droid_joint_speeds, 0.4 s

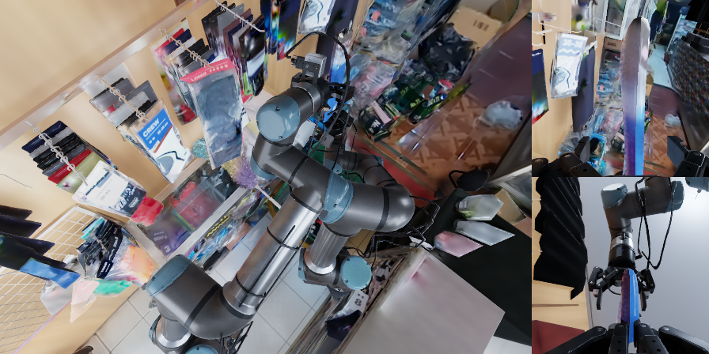R joints 52 -71 118 -151 75 -18, 475 -417 564, -2 34 94, -85 -50 17, 8. L joints 25 -61 36 -125 -89 -193, 491 -392 677, 39 -78 -49, -82 -53 19, 88. Camera 139 -9 1252, 31 -16 -94, -47 -88 0

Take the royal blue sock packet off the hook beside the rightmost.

[0.00, 0.00, 0.00, 0.00, 0.00, 0.00, 1.00, 0.00, -0.01, 0.01, 0.00, 0.00, 0.00, 0.00]
